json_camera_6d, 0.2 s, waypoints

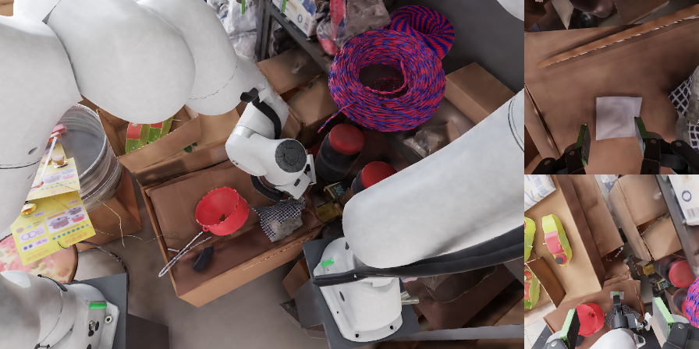R 0 -373 688, -10 40 91, 98 -13 16, 87. L 13 19 947, -14 16 98, 19 97 -14, 57. Camera 718, 9 -49 -87
{"right": {"position": [0.000, -0.373, 0.688], "rotation": [-0.187, -0.906, 0.379, 0.977, -0.134, 0.163], "gripper": 0.087}, "left": {"position": [0.013, 0.019, 0.947], "rotation": [0.972, -0.167, 0.164, 0.190, 0.972, -0.137], "gripper": 0.057}}

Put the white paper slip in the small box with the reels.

{"right": {"position": [-0.001, -0.373, 0.688], "rotation": [-0.187, -0.906, 0.380, 0.977, -0.133, 0.165], "gripper": 0.088}, "left": {"position": [0.010, 0.018, 0.949], "rotation": [0.998, -0.006, 0.060, 0.013, 0.993, -0.118], "gripper": 0.067}}
